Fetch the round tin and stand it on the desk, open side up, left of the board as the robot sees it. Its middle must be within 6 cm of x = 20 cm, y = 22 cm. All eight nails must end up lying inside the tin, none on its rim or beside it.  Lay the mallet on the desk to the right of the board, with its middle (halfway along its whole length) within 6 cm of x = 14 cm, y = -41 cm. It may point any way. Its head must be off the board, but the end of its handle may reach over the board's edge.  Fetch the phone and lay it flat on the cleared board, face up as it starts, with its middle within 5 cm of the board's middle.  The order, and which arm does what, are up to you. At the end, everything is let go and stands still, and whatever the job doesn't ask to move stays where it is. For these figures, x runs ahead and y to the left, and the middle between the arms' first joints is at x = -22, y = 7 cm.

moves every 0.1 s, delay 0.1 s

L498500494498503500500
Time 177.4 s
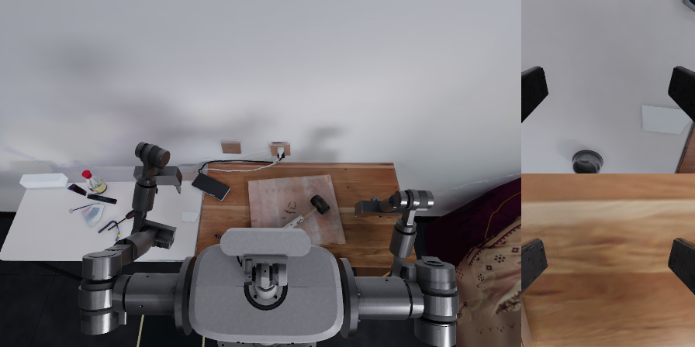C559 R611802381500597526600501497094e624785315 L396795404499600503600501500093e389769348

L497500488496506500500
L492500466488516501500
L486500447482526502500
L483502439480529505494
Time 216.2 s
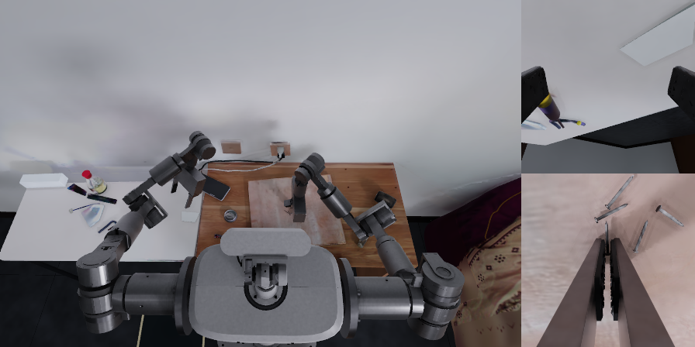C559 R535808385501600500500500600003e593766352 L410796395464587465570500429093e387744369

R500485500
R500492500
R499498500
R500499500e496502497
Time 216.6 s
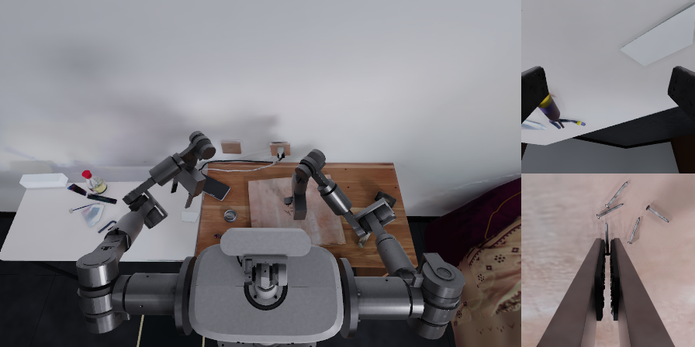C559 R535803385501600500500500600003e592764353 L410796395464587465570500429093e387744369

hold
hold
hold
hold
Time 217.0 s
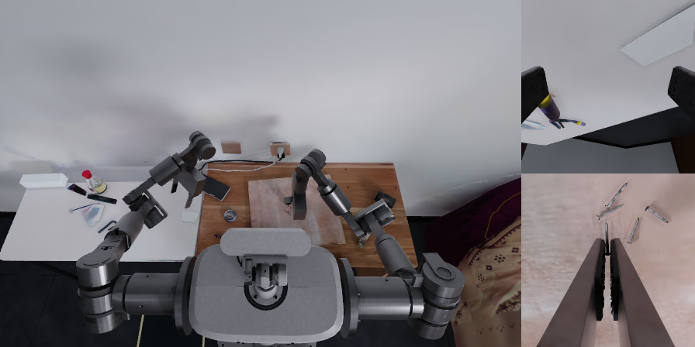C559 R535803385500600500500500600003e590764353 L410796395464587465570500429093e387744369

R493500500500501501498
R487500500
R464500498501502504498
R444500497502503507498
R435499496503502507498
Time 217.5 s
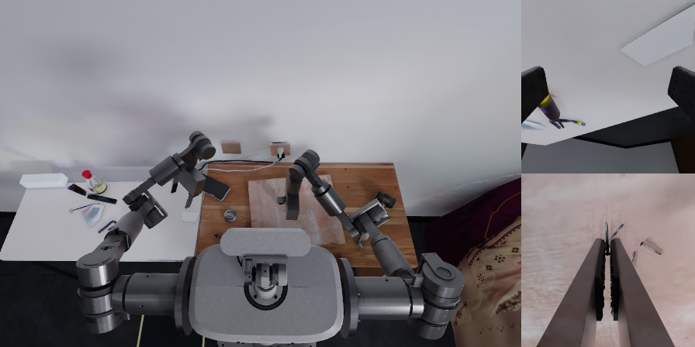C559 R524803385496600502503499600003e584764352 L410796395464587465570500429093e387744369

R432499496503503507498
R429499496502503508498
R430499496503503508498
R431499495503503508498
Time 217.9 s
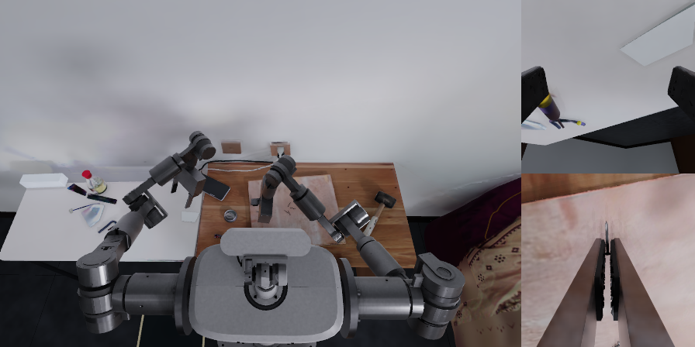C559 R491803384483598507509495599003e565761347 L410796395464587465570500429093e387744369

R431499495503503507498
R448506497502502505498
R463511497502501504498
R482511499
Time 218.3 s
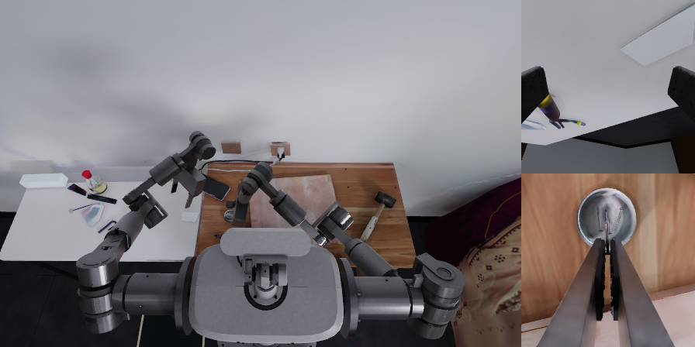C559 R470805383476596511513492599003e553758343 L410796395464587465570500429093e387744369

R496508500
R500504500
hold
hold
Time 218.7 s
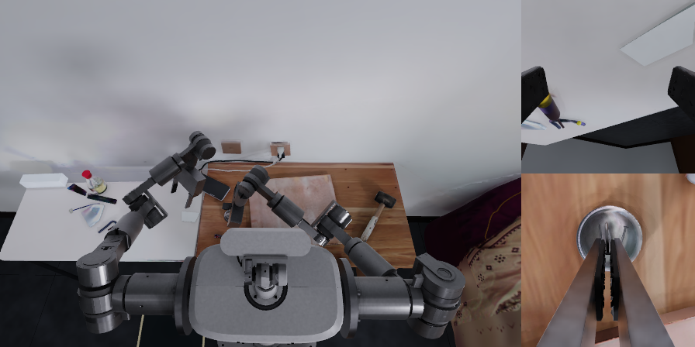C559 R467807382475596512513492599003e553757344 L410796395464587465570500429093e387744369

hold
R500499500500500500514
R500499500500500500512
R500492500
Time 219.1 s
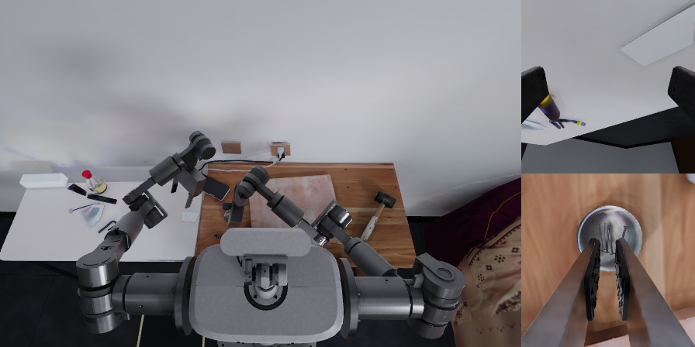C559 R467807382475596512513492599013e553757344 L410796395464587465570500429093e387744369

R501484500
R514478502499501499500
R528475504498502497500
R546486507498503495500
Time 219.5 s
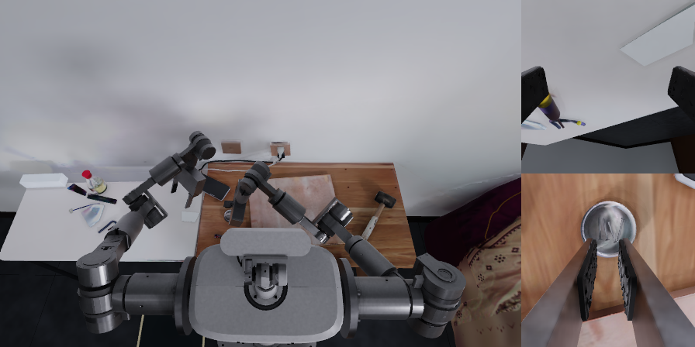C559 R471800382477597510514493599015e555756346 L410796395464587465570500429093e387744369

R559497508497503494500
R564501509497504493500
R566500509497504493500
R565500508496504493500
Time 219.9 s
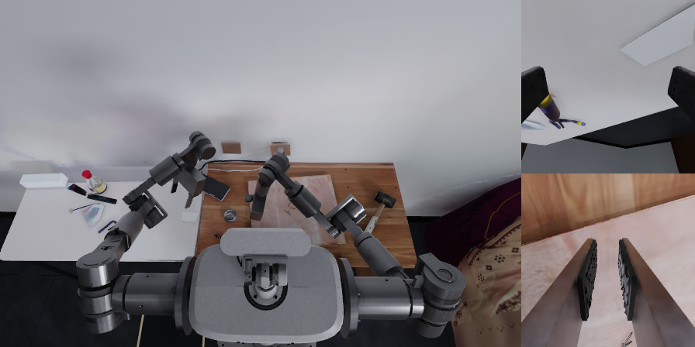C559 R496798386486599508518495598015e567758352 L410796395464587465570500429093e387744369

R565501509496504493500
R564501509497503493500
R561500508497503494500
R544504506497503496500
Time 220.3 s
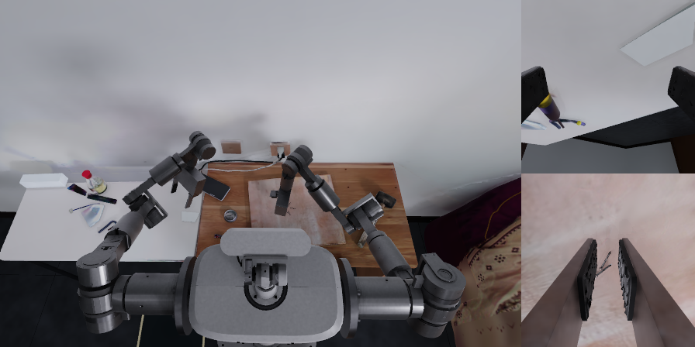C559 R523798389497600503523498597015e581760355 L410796395464587465570500429093e387744369

R528509504498502497500e512508495
R513511501e502509492
R503511500
R500506500
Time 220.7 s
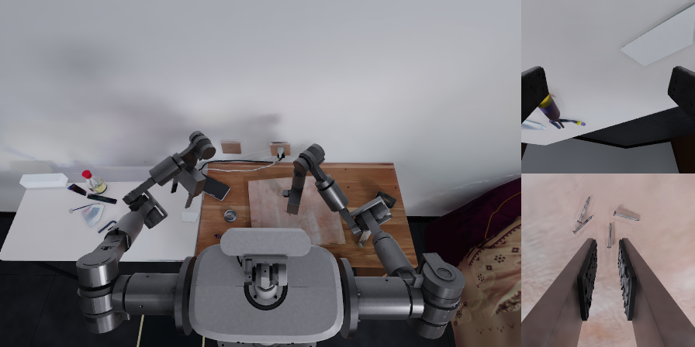C559 R533801390500600500525500597015e587762354 L410796395464587465570500429093e387744369

hold
hold
hold
R502502501
R503505501
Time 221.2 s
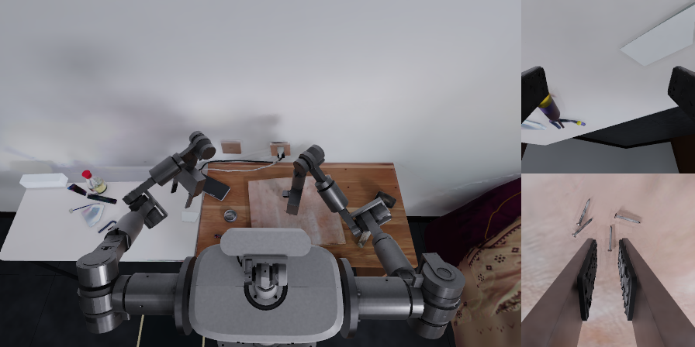C559 R533802390500600500525500597015e588763354 L410796395464587465570500429093e387744369

R502511501
R501517500
R500513500
R500508500
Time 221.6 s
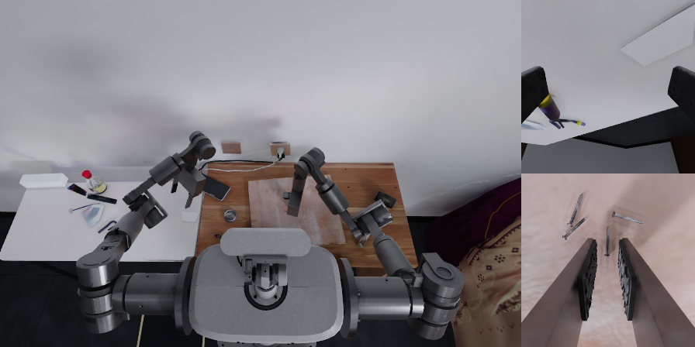C559 R534807391500600500525500597015e589765352 L410796395464587465570500429093e387744369

R500504500500500500485e496504495
R500500500500500500485e496503496
hold
hold
